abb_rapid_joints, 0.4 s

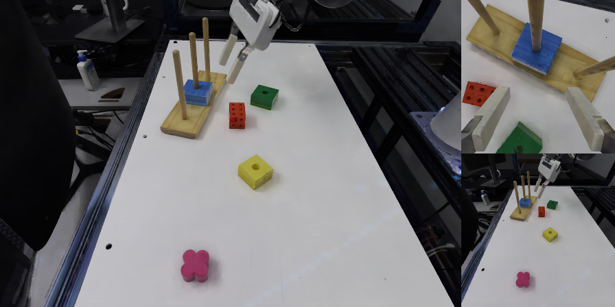R joints -74 28 49 -138 -32 176 32, 558 -156 93, 42 9 -90, 23 -97 1, 76. Camera 563 449 416, -2 -69 -72, -100 1 3
MoveAbsJ [-73.8,27.5,48.7,-137.9,-32.0,175.6,32.2], vmax, fine, tool0;
g_MoveTo 76.0;

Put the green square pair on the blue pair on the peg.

MoveAbsJ [-96.4,39.7,65.6,-138.8,-35.4,161.8,3.5], vmax, fine, tool0;
g_MoveTo 77.6;
